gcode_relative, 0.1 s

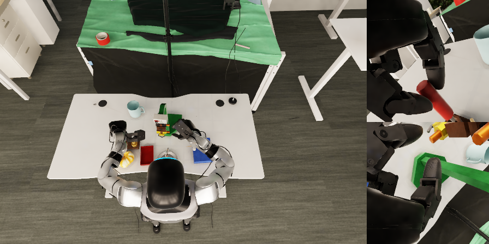R 338 -20 214, 6 83 -56, 100 -8 -1, 31, tips 3 63 131, 1 102 126, -44 44 62. L 366 260 141, 0 27 -96, -100 0 0, 17, tips 17 -70 128, 16 -91 131, -33 -36 59. Camera -162 -46 1157, 50 -2 -86, -5 -100 0

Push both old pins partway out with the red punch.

T1 G91 G1 X0.0 Y0.0 Z0.0 A0.0 B0.0 C0.0 S37.5
T2 G91 G1 X-0.4 Y0.4 Z-3.4 A0.3 B0.0 C0.0 S0.0
